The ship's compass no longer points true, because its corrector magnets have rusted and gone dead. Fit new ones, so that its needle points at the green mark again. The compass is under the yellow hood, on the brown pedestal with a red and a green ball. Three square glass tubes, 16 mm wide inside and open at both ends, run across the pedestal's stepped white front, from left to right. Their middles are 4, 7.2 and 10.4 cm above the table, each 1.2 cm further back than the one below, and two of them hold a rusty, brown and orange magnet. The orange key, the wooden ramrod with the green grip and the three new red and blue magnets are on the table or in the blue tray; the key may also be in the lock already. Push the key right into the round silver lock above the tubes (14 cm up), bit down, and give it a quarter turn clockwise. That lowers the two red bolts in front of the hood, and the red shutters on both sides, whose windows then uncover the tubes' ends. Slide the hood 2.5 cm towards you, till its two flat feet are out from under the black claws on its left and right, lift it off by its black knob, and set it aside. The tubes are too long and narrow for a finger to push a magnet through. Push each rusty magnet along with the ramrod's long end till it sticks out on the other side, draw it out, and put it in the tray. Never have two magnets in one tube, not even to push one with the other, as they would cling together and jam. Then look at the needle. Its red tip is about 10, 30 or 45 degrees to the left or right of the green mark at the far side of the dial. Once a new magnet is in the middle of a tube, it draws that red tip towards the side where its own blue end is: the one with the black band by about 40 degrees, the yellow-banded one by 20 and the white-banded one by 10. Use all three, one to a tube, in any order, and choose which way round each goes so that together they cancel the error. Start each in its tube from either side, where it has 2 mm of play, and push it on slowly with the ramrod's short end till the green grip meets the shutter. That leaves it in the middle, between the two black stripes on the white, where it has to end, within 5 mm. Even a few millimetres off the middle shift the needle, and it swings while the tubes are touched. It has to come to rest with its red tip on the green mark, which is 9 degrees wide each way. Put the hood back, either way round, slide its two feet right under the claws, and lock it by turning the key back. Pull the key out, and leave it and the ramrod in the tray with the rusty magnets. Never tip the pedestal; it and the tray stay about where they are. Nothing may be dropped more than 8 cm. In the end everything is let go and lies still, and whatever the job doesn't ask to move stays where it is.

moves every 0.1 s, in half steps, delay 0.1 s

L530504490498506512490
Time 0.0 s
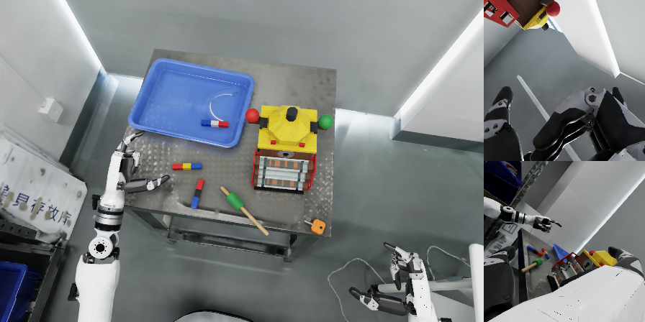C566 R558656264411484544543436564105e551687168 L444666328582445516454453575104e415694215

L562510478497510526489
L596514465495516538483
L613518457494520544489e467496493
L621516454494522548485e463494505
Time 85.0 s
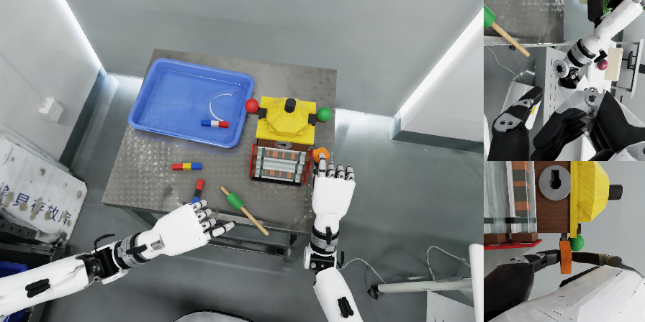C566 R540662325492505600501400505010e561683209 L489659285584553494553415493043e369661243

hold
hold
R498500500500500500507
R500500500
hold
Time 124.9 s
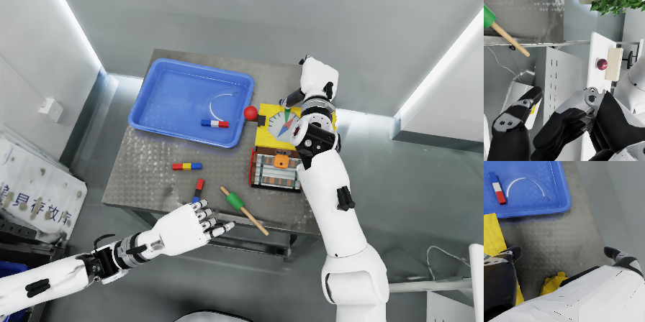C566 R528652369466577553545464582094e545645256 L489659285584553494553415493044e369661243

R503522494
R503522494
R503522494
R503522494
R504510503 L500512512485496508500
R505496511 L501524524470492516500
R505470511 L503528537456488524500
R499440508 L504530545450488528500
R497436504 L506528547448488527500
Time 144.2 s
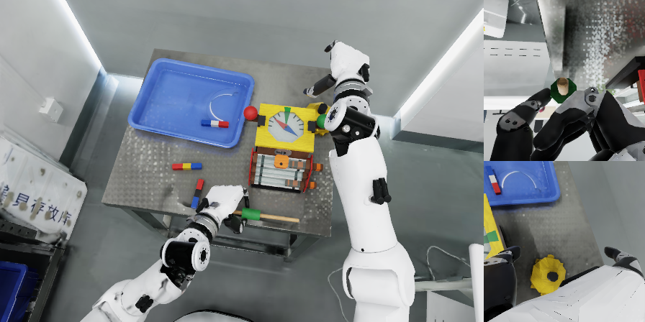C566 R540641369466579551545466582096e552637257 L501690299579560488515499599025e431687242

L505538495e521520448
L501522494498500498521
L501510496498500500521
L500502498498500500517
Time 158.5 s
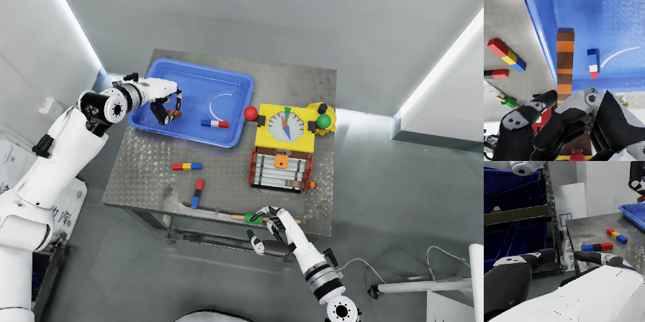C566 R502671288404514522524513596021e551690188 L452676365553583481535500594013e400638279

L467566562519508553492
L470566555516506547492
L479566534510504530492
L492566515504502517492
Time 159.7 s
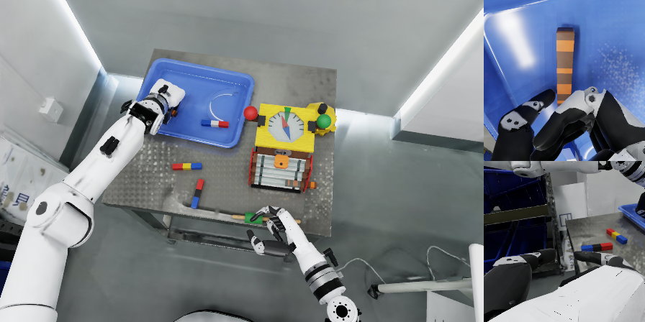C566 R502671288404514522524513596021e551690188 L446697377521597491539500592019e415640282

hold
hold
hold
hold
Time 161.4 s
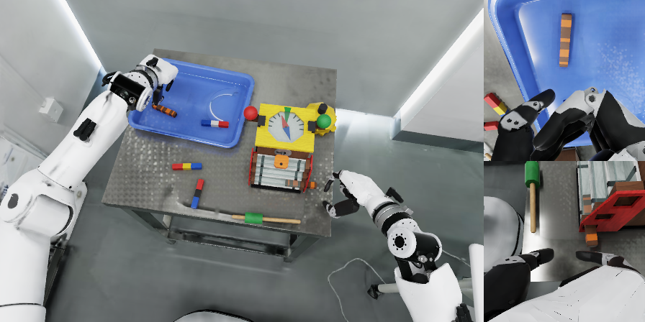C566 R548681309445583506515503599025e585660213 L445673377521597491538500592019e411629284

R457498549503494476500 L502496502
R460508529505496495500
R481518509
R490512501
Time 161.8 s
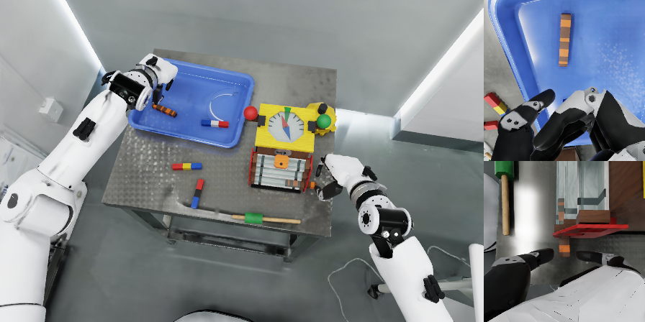C566 R542683317458591505513500599025e581656224 L445672377521597491539500592019e411629284

hold
hold
R496516499
R494530499
R494536497
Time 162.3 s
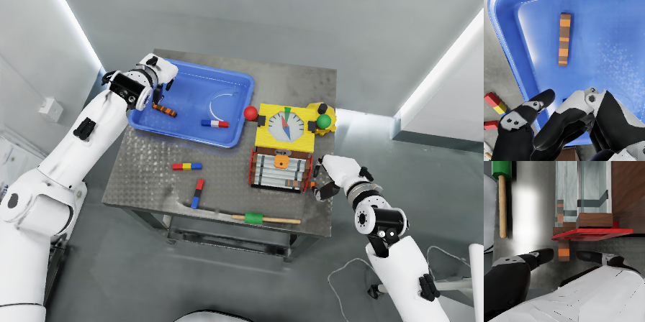C566 R542684318458591506513499599025e581658224 L445672377521597491539500592019e411629284

R494534497
R496520497
R496510497
R498502498500500500471
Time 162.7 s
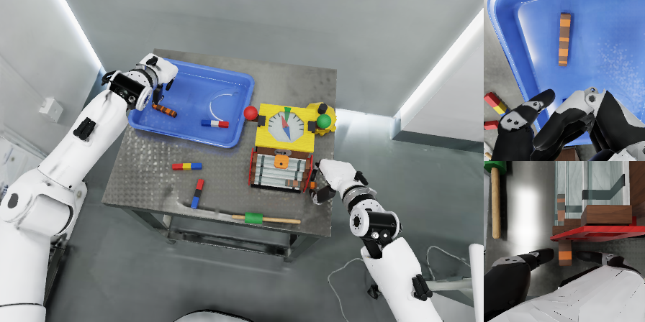C566 R541689317458591506513500599025e580660223 L445672377521597491539500592019e411629284

R498500500500500500471
R498500500500500500492
R498500500500500500492
R498500500500500500492
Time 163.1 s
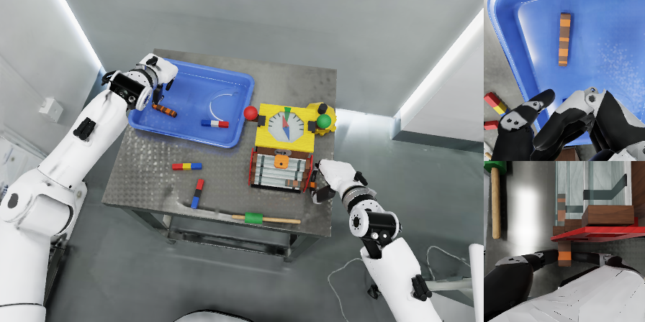C566 R541690317458591506513500599013e580660222 L445672377521597491539500592019e411629284

hold
hold
hold
hold
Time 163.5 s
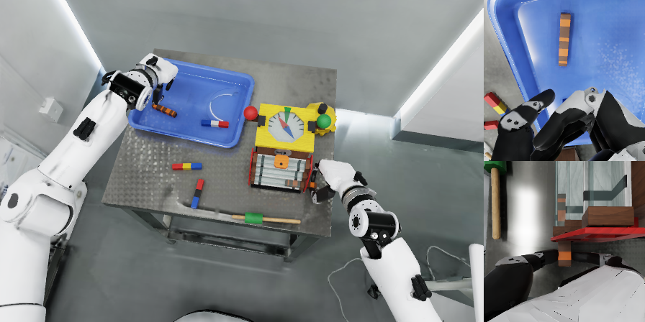C566 R541690317458591506513500599013e580660222 L445672377521597491539500592019e411629284

hold
R504500499
R508500499
R512500498
R512500498
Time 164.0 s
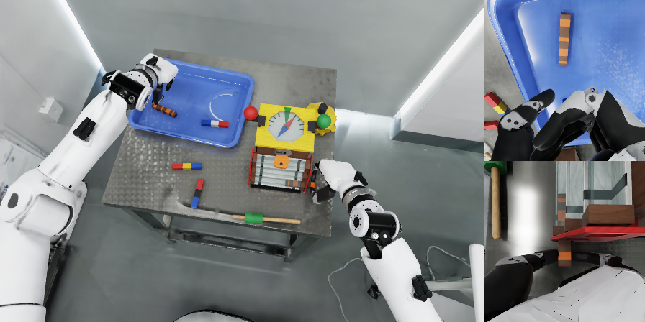C566 R542689317458591506513499599013e580660222 L445672377521597491539500592019e411629284

R512502498
R514502498
R514502498
R512502498
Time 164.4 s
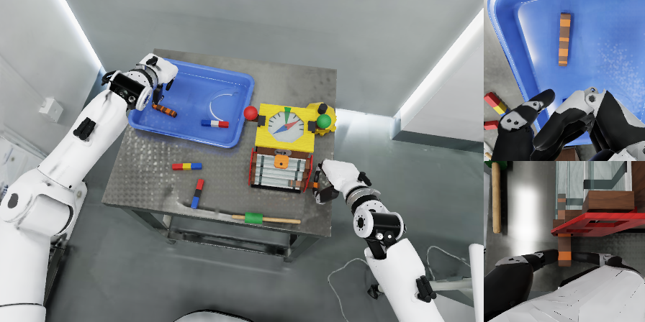C566 R544689317458591506513500599013e581659221 L445672377521597491539500592019e411629284

R512500498
R514500498
R516502498
R512502498
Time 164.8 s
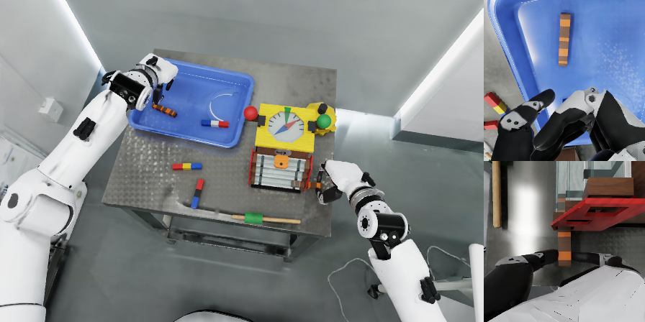C566 R545689317458591506513500599013e581659221 L445672377521597491539500592019e411629284

R508502499
R504500499
hold
hold
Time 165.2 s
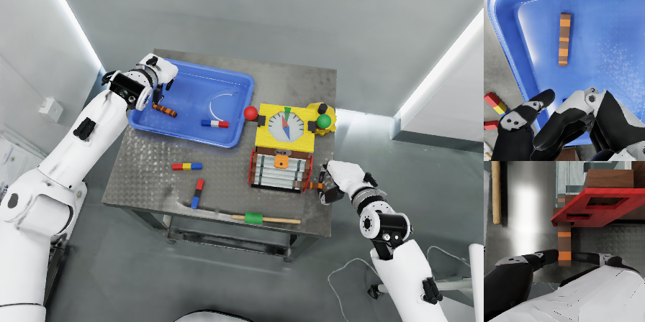C566 R546690317458591506513500599013e582659220 L445672377521597491539500592019e411629284

hold
hold
hold
hold
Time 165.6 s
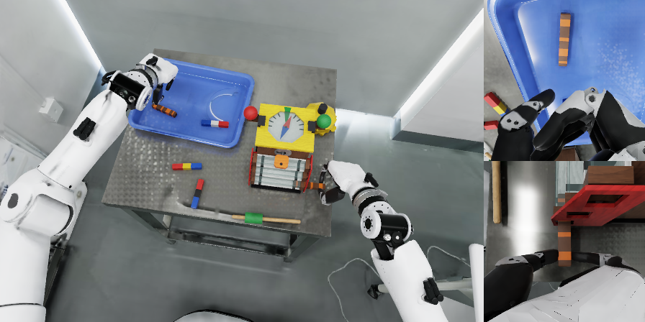C566 R546689316458591506513500599013e582659220 L445672377521597491539500592019e411629284

hold
hold
hold
hold
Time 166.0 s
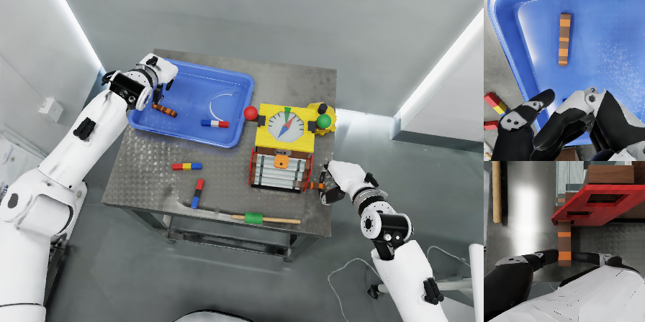C566 R546689316458591506513500599013e582659220 L445672377521597491539500592020e411629284

hold
hold
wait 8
R529500498
R557500494
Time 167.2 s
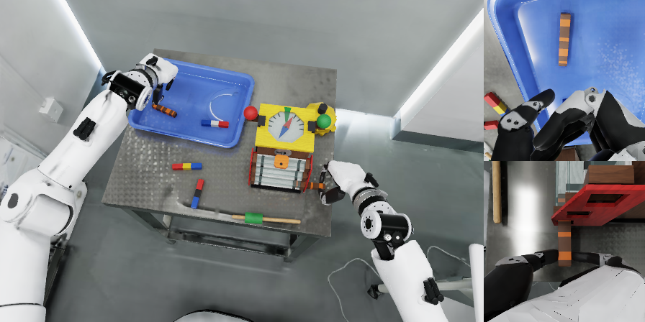C566 R547689316457590506512499599013e583658219 L445672377521597491539500592020e410630283

R566504491 L506498483503500496500
R556504491 L512496467507500491500
R539502479505502497492 L512502459508500489500
R531500468508502497492 L510506457508500489500
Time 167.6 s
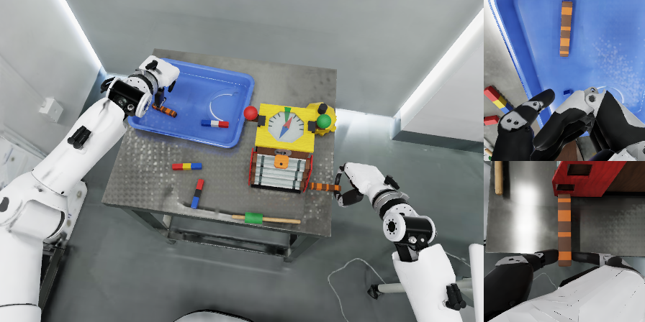C566 R558689315458591508513498599013e586657212 L448671372526596495538494592020e404632281

R528504429517502494492 L517504448510502487500
R534506400525502491492 L520502440512502485500
R471514413524502489492 L521502436512500484500
R407518445518502488492 L523502436514500484500
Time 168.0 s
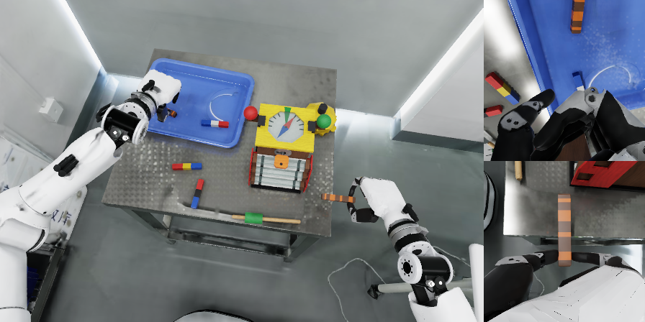C566 R561685304462589524514480597013e590658199 L452670363535593503538483591020e395638277

R363496481521498493492 L534500410519502476505
R361478501525498497492 L544500383525502467505
R384472504522498499492e447560531 L548504371527502465505
R411470502520500501492e451554522 L550506370525504467500e483600431
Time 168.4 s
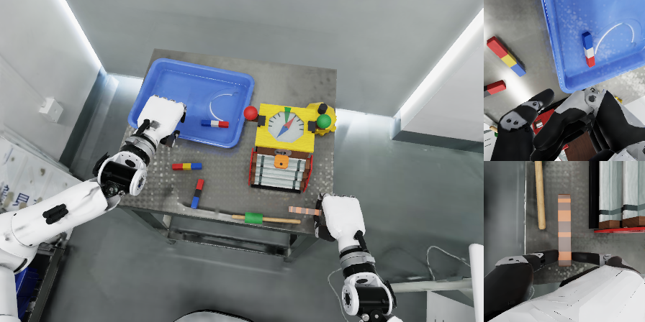C566 R539686299469588536513466593013e585666197 L460667345553583518532460586021e387649269

R424480496518500500492 L552504368525504465500e512634411
R426484494516500500492 L553508366521502463500
R406468493527500496492e427560514 L553512366521502463500
R382454492535500493492e395576512 L554508368521502463500
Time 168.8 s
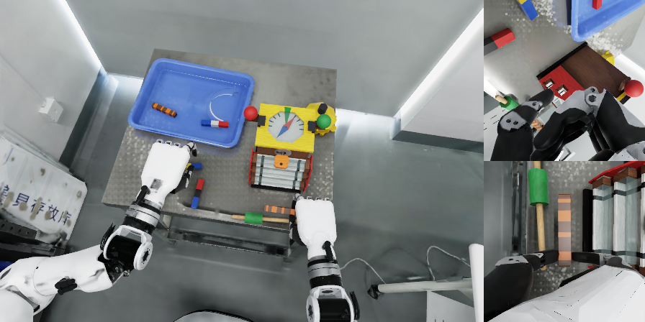C566 R523680299475582552511449585013e573676202 L472663317573558535518433572022e389673249

R378474524522498501492 L549516390516502470500
R398486565509498505492 L548524414513504476500
R431484575508500503492e402530555 L540536473506502485500e543546409
R448482559506500503492e413526533 L536554519e549536434
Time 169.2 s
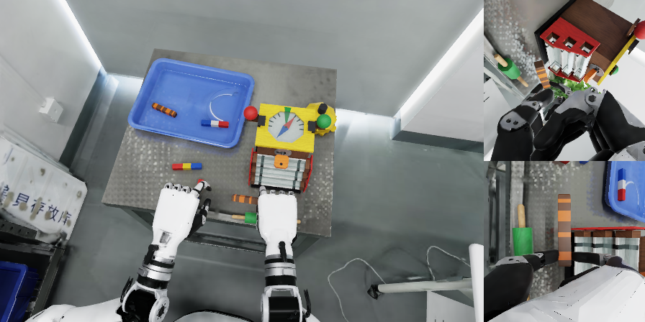C566 R506678305476577559510441580013e558684208 L481664302583540540508422563022e396686232

R466496526 L521548539
R483496508 L517538537
R500492502 L509520521e522510485
R500496502e489506494 L503504508e517508482
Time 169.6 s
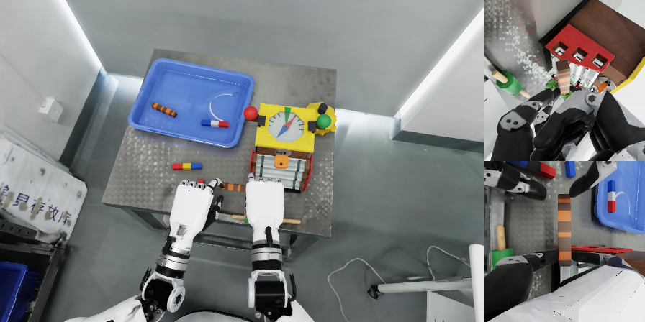C566 R501677310474576560511441580013e548687211 L486672308583539539507423563022e404691225

R500496502e489506494 L498504500
R496500499 L498506500
L498504498
L498504498
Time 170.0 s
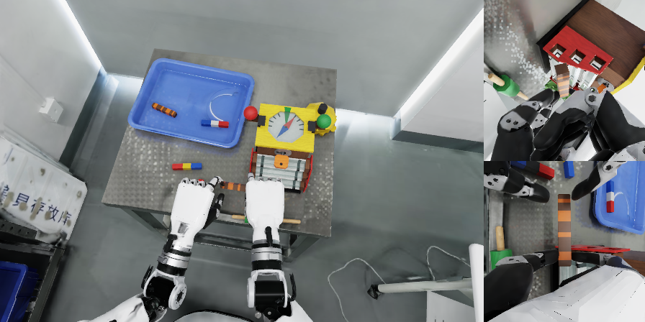C566 R500676311474576560511440579013e547688211 L486673308583539539506423564022e405692223

hold
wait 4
L507508511
L511518520
L513520524e528508490
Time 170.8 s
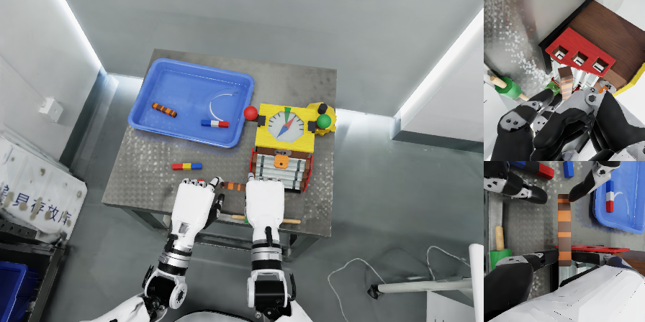C566 R501676311475575560511440579013e547688211 L487675310583540539506424564022e406692223

L513516522e530508486
L506512513
L501506504
L500500502502500500475
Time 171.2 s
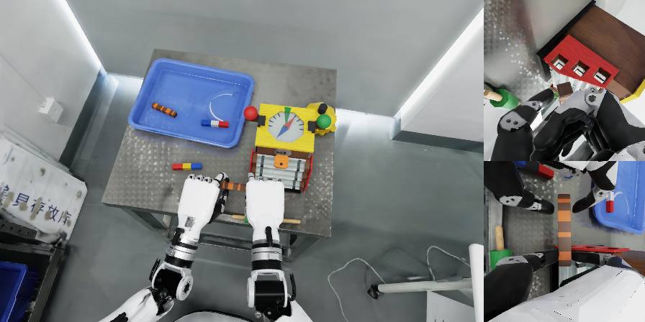C566 R501676311475575560511440579013e547688211 L488677313583540539506423564022e410693222

L500502502502500500475
L500502500500500500491
L500502500498500500491
L500502500500500500491
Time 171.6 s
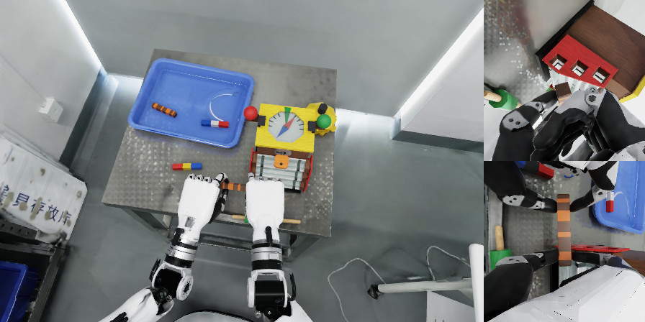C566 R501676311475576560511440579013e547688211 L488677313583539539506423564014e410693222

hold
hold
hold
hold
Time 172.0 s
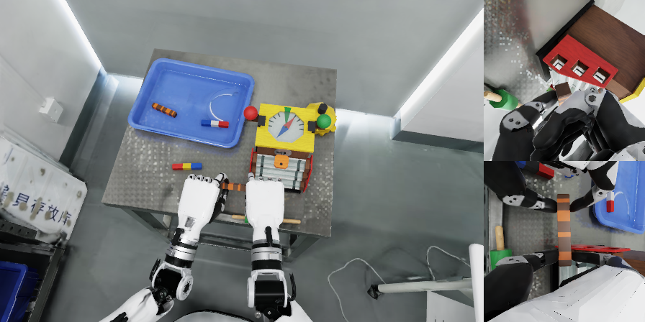C566 R501676311475576560511440579013e547688211 L488677313583539540506423563014e410693221

R500498500500500500519
R500498500500500500519
R500498500500500500514
R500500500500500500505
hold
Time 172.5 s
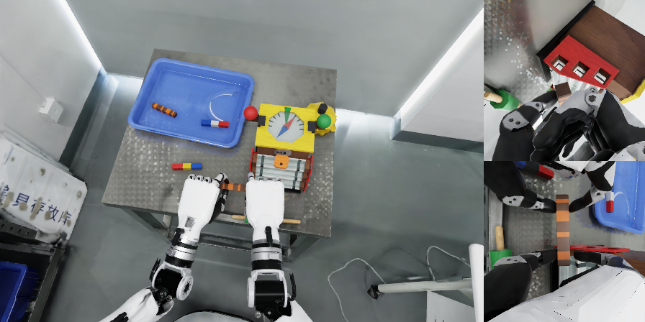C566 R501676311475576560511440579020e547688211 L488677313583539540506423563014e410693221

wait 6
R500478482
R503454464
R513452463500496502500 L474506513486494502492
R526464471498494502500e522496489 L446514525471488504492
